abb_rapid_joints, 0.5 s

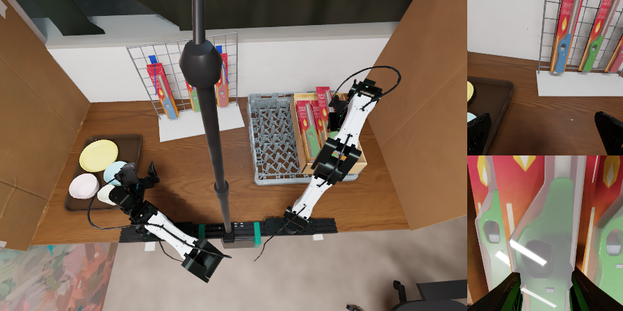R joints -32 112 118 -90 -8 -30, 335 -441 237, 18 3 -98, -4 -100 -4, 36. L joints 53 20 8 -1 50 2, 223 337 200, 99 6 -13, 7 -99 12, 91. Camera -186 -19 976, 49 -1 -87, -4 -100 -1
T_ROB_R: MoveAbsJ [-32.1,111.7,118.3,-89.5,-7.6,-30.1], vmax, fine, tool0;
T_ROB_R: g_MoveTo 36.3;
T_ROB_L: MoveAbsJ [52.9,19.5,7.9,-1.3,50.4,1.9], vmax, fine, tool0;
T_ROB_L: g_MoveTo 91.0;

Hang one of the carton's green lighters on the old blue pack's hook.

T_ROB_R: MoveAbsJ [-23.7,90.6,95.9,-73.4,-14.9,-19.9], vmax, fine, tool0;
T_ROB_R: g_MoveTo 0.0;
